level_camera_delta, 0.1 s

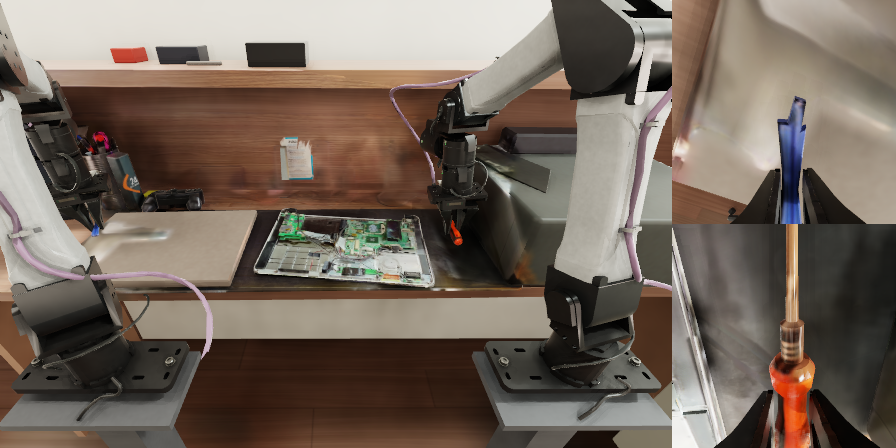R 249 363 549, 11 99 -7, 99 -12 -6, 18. L -479 335 520, 1 100 0, 88 -1 48, 11. Camera 417, 0 54 84, 100 0 0

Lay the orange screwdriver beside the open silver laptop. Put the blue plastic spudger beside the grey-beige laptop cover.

R508520507504501499482 L411503509499534500494
